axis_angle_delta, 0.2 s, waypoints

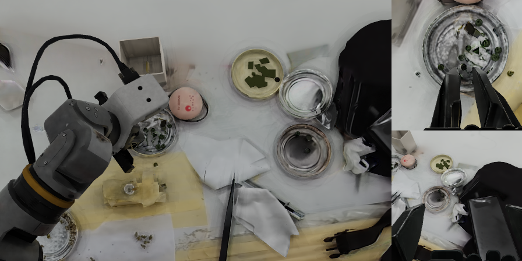R 167 -276 188, 75 33 -57, 39 -92 -3, 82. L 291 77 18, 16 -32 -93, -87 -49 2, 13. Camera 97 14 711, 26 -3 -96, -13 -99 0

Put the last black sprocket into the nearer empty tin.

right position: 0.0 0.0 0.0; rotation: -0.86 -0.19 0.47 0.1
left position: 0.2 -0.2 -0.5; rotation: 0.56 -0.62 0.55 0.3; gripper: 1.1
